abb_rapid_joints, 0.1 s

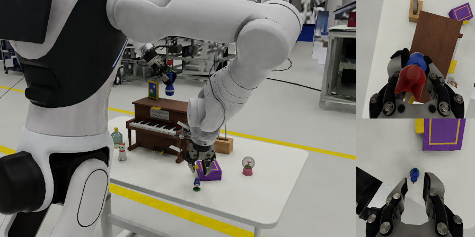R joints -50 -5 -3 -125 -33 17 21, 212 -274 75, 32 25 -91, 60 -80 -1, 29. L joints 27 -62 -34 -85 27 -30 -62, 485 11 281, 17 -62 -77, -96 -27 1, 22. Camera -658 -730 565, 81 50 -31, 52 -85 0
T_ROB_R: MoveAbsJ [-50.1,-4.6,-3.3,-124.7,-33.4,17.0,20.7], vmax, fine, tool0;
T_ROB_R: g_MoveTo 28.9;
T_ROB_L: MoveAbsJ [27.2,-61.8,-33.8,-85.4,26.7,-29.5,-61.7], vmax, fine, tool0;
T_ROB_L: g_MoveTo 21.7;

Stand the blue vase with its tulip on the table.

T_ROB_R: MoveAbsJ [-47.1,-4.0,-0.7,-126.2,-32.8,14.1,24.5], vmax, fine, tool0;
T_ROB_R: g_MoveTo 27.1;
T_ROB_L: MoveAbsJ [26.6,-61.2,-34.6,-85.5,26.1,-28.8,-62.1], vmax, fine, tool0;
T_ROB_L: g_MoveTo 8.0;
